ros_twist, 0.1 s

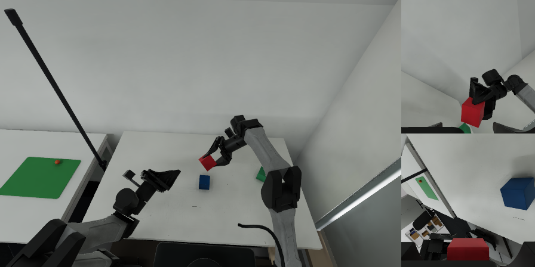R 380 -27 205, -12 77 -62, -41 -61 -68, 45. L 311 104 212, 84 -50 19, -44 -45 77, 74. Camera -85 -8 853, 69 2 -72, 5 -100 2

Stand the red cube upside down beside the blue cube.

right_twist: {linear: {x: 0.001, y: 0.035, z: 0.038}, angular: {x: 0.30, y: 0.27, z: -0.11}}
right_gripper: {position: 0.000}
left_twist: {linear: {x: 0.006, y: -0.049, z: 0.014}, angular: {x: -0.03, y: -0.02, z: -0.08}}
left_gripper: {position: 0.074}
